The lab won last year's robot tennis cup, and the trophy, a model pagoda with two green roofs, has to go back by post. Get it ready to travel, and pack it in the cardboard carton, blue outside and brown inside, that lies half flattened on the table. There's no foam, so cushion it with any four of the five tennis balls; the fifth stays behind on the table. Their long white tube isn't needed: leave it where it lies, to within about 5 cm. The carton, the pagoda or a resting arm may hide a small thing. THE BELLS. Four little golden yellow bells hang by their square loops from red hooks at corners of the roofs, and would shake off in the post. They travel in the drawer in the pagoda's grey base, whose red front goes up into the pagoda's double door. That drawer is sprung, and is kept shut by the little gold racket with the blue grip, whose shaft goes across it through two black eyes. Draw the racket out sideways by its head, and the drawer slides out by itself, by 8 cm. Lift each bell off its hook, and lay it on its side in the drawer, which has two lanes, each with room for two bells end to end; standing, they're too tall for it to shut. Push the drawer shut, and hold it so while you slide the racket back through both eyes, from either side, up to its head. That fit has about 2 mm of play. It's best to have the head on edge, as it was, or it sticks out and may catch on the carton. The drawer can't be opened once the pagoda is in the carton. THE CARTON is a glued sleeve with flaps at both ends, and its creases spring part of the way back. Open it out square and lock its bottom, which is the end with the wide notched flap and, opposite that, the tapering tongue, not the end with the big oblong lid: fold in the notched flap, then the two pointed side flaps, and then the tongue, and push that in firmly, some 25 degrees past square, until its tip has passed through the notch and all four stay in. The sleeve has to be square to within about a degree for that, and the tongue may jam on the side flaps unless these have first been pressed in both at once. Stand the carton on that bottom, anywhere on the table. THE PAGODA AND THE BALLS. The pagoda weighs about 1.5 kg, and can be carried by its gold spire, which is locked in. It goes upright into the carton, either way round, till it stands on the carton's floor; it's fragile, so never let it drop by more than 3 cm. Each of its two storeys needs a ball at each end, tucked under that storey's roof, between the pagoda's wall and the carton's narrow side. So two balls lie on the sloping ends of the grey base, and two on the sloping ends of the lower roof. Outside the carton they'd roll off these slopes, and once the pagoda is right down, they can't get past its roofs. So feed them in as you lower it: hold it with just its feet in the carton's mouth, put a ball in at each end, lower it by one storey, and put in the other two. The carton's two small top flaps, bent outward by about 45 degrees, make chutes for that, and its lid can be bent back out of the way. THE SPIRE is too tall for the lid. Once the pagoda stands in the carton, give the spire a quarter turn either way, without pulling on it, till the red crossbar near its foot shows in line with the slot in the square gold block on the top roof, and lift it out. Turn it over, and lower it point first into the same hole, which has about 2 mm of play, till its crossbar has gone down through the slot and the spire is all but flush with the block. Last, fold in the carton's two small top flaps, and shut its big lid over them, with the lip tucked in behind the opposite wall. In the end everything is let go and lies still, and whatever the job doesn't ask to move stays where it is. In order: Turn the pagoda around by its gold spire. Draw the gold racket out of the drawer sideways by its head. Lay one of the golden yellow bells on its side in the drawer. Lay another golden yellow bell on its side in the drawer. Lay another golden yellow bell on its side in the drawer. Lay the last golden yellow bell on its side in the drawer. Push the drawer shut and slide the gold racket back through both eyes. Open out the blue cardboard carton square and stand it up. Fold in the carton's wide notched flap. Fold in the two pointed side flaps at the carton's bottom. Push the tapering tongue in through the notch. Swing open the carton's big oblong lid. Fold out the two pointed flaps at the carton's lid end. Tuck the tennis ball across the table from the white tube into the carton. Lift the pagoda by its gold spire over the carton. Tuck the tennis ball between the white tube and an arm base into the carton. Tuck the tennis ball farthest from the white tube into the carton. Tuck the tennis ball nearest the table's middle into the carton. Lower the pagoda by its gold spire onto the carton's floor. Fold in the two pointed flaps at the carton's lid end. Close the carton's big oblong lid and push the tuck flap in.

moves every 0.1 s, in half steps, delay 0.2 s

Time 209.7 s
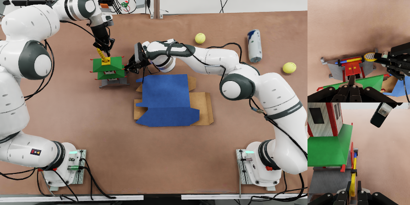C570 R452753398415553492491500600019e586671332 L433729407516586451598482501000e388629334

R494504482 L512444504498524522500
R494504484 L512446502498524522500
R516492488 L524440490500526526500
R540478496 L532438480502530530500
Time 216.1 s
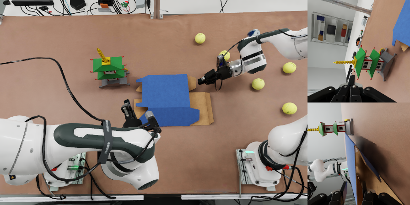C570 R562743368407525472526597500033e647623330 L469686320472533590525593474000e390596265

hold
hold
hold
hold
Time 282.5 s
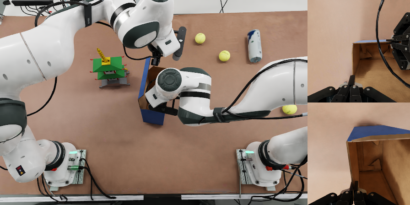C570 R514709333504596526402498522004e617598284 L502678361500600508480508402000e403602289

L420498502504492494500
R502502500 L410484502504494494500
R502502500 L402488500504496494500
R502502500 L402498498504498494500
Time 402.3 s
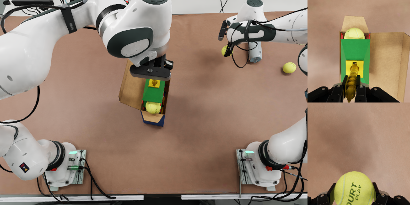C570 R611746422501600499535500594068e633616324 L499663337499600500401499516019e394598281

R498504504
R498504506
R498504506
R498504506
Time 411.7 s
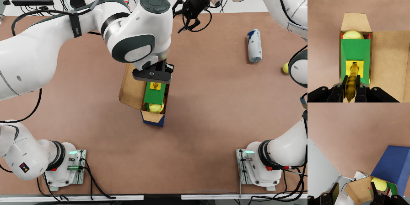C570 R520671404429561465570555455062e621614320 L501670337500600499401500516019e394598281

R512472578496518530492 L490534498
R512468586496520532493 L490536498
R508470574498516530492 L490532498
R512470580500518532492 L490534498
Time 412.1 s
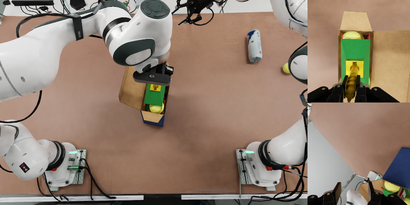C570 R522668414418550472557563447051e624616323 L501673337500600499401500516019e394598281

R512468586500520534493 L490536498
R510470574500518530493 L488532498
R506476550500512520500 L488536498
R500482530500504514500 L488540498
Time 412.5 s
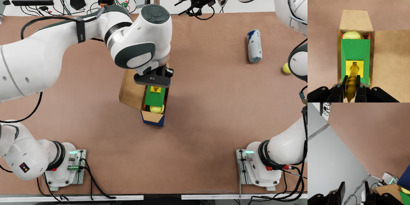C570 R525665425410538481542569441040e626619326 L501677337500600499401500516019e395598282

R494482516500502510500 L488544498
R492482512502500508500 L486546498
R494484510502500508500 L486546498
R496486510502500508500 L486544498
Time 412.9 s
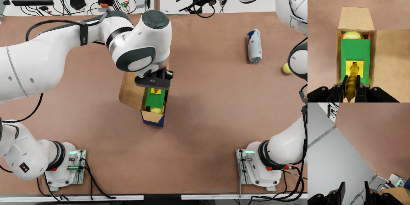C570 R526665429407534484537571439040e627620327 L501682337500600499401500516019e395598282

R498488510500500506500 L486534498
R500494508 L486528498
R500498506 L484522498
L484522498
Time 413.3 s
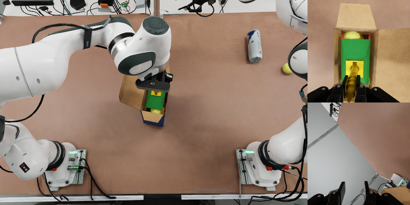C570 R525663430407532485535572440040e627620328 L501687337500600499401500516019e396599283

L484522498
R498500496 L484524498
R500498494 L484524498
R500500496 L484524498
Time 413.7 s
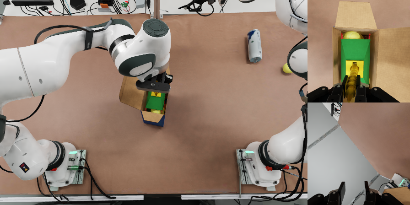C570 R525663431406531485534572440040e628621329 L501689337500600499401500516019e396599283

R502500496 L484524498
R502500496 L484520498
R502500496 L484516498
R502500496 L484512498
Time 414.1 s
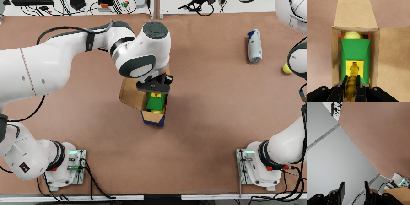C570 R525663431406531485534572440040e628621329 L502691337500600498401501516019e396599283

R502500496 L484510498
L484508496
L484508496
L484508496
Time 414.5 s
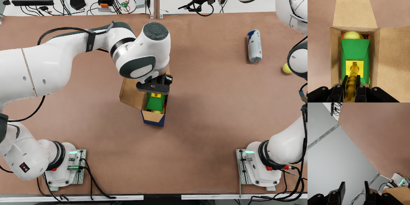C570 R525663430406531484534572440040e628621329 L501692337500600499401500516019e396599283

L484508496
L486508498
L486508498
L488508500
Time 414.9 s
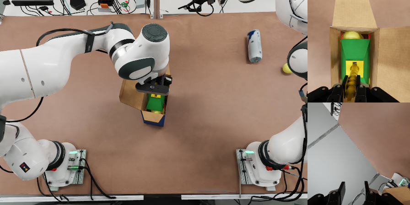C570 R525663430406531484534572440040e628621329 L501692337501600500401501517019e396599283

L490508500
L490508500
L490508500
L490508500
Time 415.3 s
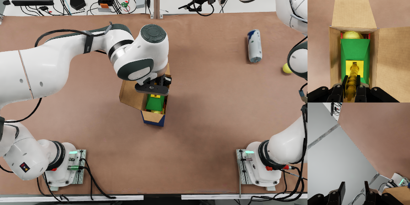C570 R525663430406531484534572440040e628621329 L501692337501600500401501516019e395598282

L490508500
L490508500
L492508500
L492508498
L494508498
L496508498
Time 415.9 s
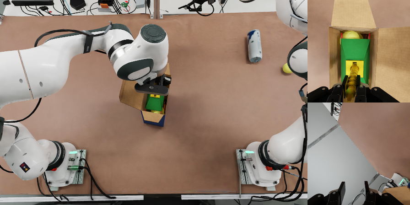C570 R525663430406531484534572440040e628621329 L500692337501600501401501515019e395598282

L498508498
L498506498
L500506498
L500506498
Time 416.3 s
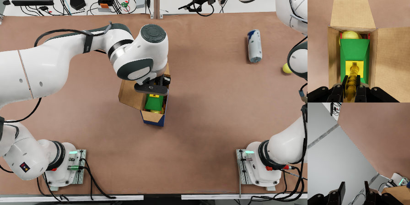C570 R525663430406532484534572440040e628621329 L499692337500600500401500515019e395598282

L500506498
L502504498
L502504498
L502504498
L502504498
L502504498
L502504498
L502502498
hold
L502502498498470500490
L502502498498440500490
L502500498500416500490
L502500498500406500490
L502500498500402500490
L504500498500402500490
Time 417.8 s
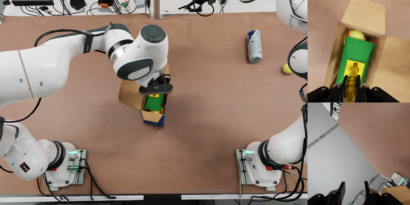C570 R525663430406532484534572440040e628621328 L499692337500600500401500486019e395598282

L504500500500402500490
L504500500500402500490
L506500498498400498490
L506500498498400498490
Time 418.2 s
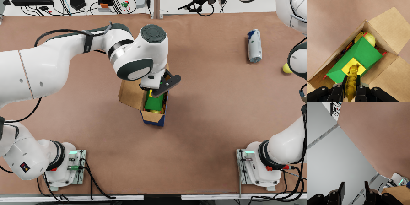C570 R525663430406532484534572440040e628621328 L499693337500600501421500439019e395598282

L506500498498400498490
L508500496500400498490
L510500496498430498490
L510500496498462500490
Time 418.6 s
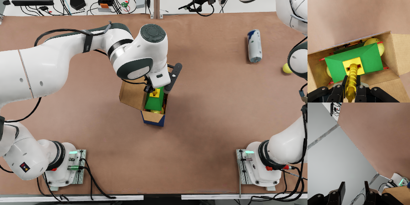C570 R525663430406532484534572439040e628621328 L498693337500600500462500407019e395598282

L510492496498484500490
L510486496500492498490
L512480496
L512474496
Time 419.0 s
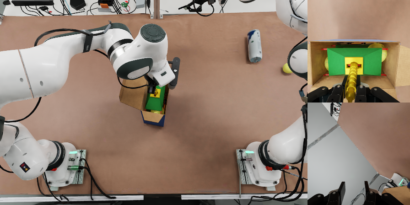C570 R525663430406532484534572439040e628621328 L498693337499600500483500401019e395598282

L512468496
L512462496
L514456496
L516452496
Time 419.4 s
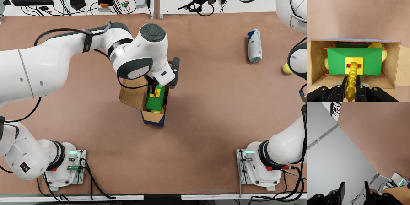C570 R525663430406532484534572439040e628621328 L498693337499600500484500401019e395598282

L516456496
L516460496
L516466496
L516468496
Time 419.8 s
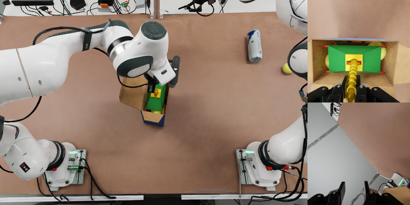C570 R525663430406532484534572439040e628621328 L497691337498600500484499401019e395598282

L516468496
L516468496
L516470496
L516476496
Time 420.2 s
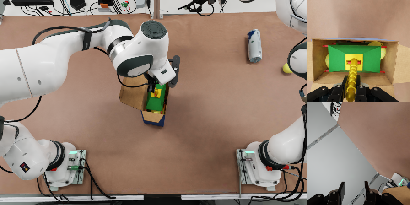C570 R525663430406532484534572439040e628621328 L497690337498600500485499401019e395598282

L516484496
L514494498
L510504500
L506508502
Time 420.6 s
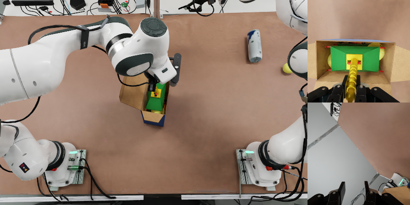C570 R525663430406532484534572439040e628621328 L499686337499600501485501401019e394598281

L504508504
L504508502
L506508500
L506508500
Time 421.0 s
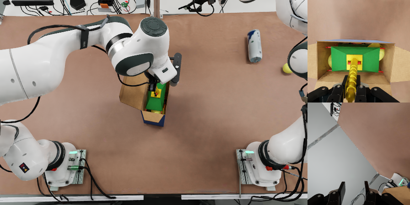C570 R525663430406532484534572439040e628621328 L499686337499600501485501401019e394598281

L506508498
L506508498
L504506500
L502504500
hold
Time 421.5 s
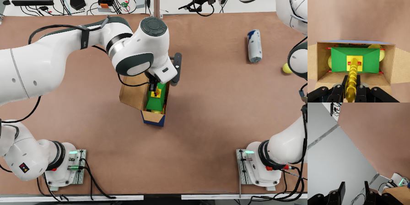C570 R525663430406532484534572439040e628621328 L499686337500600501485501401019e395598281

hold
L500474498498500500490
L502446498496500500490
L510422494486498494490
L512402490476494490490
L514394490468492484490
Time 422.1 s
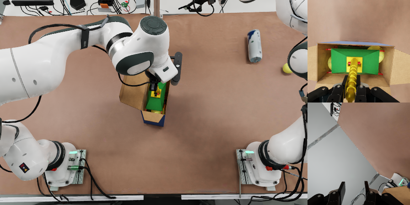C570 R525663430406532484534572439040e628621328 L500684336502600499486499401019e395598282

L512394492464492480490
L508398498462490478490
L504400500462490476490
L496402506464490474490
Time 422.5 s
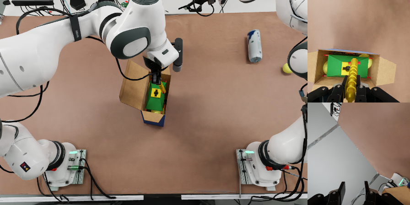C570 R525663430406532484534572439040e628621328 L504671334512598484492485402019e394598283

L492404510466488472490
L484406514468488470490
L478406516470486468490
L472408520474486468490
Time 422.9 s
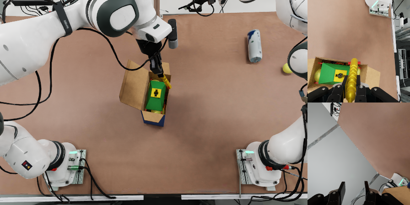C570 R525663430406532484534572439040e628621328 L506659336529590467497466406019e392598285

L466410522476484466490
L462418526478484466490
L458426528478482466490
L454436530480482464490
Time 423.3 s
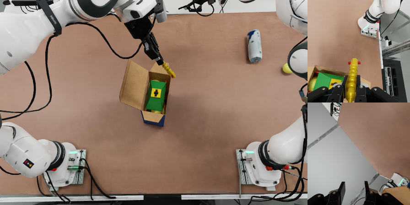C570 R525663430406532484534572440040e628621328 L506646343549577459499453412019e389598285

L454442532482480464490
R498488472498500504500 L458454528486482468490
R498476446498500506500 L462464526490482472490
R500462420496500510500 L470470522492482474490
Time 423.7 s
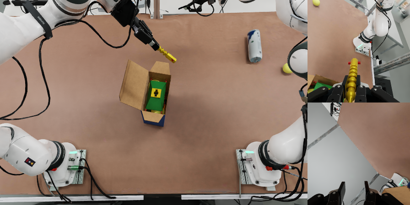C570 R525663430406532484534572439040e628620328 L502637351567560457499443418019e385597284

R504462430498502510500 L478480508496488480490
R512458422498504510500 L478484508496488482490
R514456416496506512500 L478484512496486480490
R512454406496506514500 L478484522496482476490
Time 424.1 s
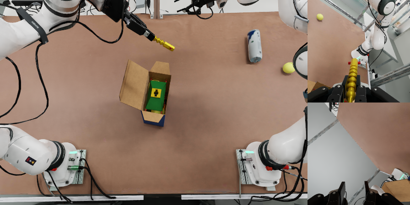C570 R523660422406529482533571438040e628616324 L499634358578549461499439421019e382596283

R512464424498506512500 L478486512498488482490
R514464420498508512500 L478492512500486482490
R514458418498510514500 L480492512500484480490
R512454410496512518500 L482494518498482476490
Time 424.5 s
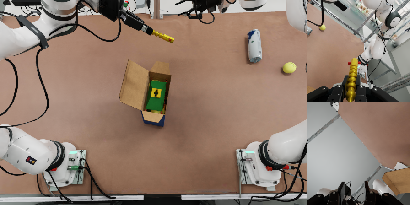C570 R523655412404524483529571436040e630608314 L498633363585539466499436423019e381596283

R514462426498510514500 L482496506500488482490
R514462422498512514500 L482502508500486482490
R516456418498514518500 L486504510500484482490
R514452416498514520500 L488506514500482480490
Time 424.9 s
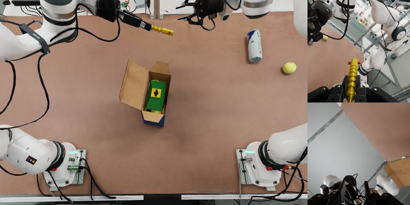C570 R522650401403518486523571434040e630602304 L497633369592530473499434425019e380596282

R516460428498512516500 L486504504500486484490
R518460432498512514500 L488506500502488486490
R516460442500512514500 L490504496502490486490
R516460448500510516500 L492502494504490488490
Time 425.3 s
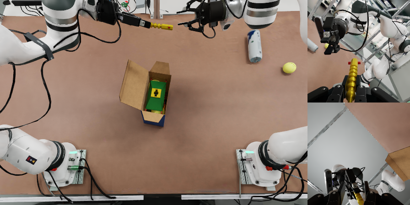C570 R522647391401512490515571431040e630598292 L496636374596521481500433426019e380596282

R514462454500510516500 L492502492504492490490
R514464462500508514500 L494500490504492490490
R512466468502508512500 L494496488504494492490
R512466472502506512500 L494496486504496492490
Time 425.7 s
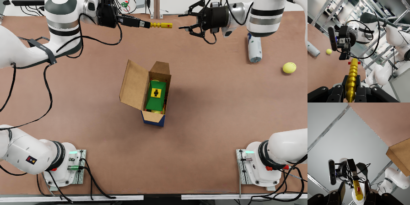C570 R523644384400507494510570429040e629596283 L496639376598516486501432426019e380596282

R510466474502506512500 L496494486504496494490
R508466474502506512500 L496492486504496494490
R508466476502506512500 L498494488504496494490
R508468480504504512500 L498492484504498494490
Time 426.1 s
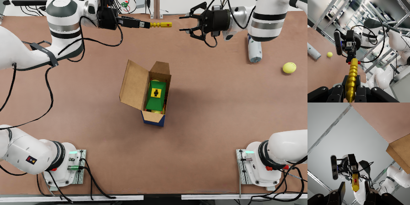C570 R523643381400505496507569428040e629595279 L496640378599513489501432427019e380596282

R508468484504504510500 L498490482
R506470490504504510500 L498488480
R506470492504502510500 L498486480
R506472494504502510500 L498486480
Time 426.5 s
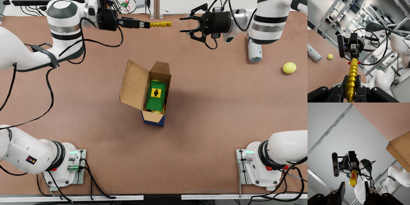C570 R523642379400504497505569428040e629595276 L496641378599511491501432427019e380596282

R506472494504502510500 L498486480
R506478494502502508500 L498488482
R508484496 L498492486
R506490496 L500498492
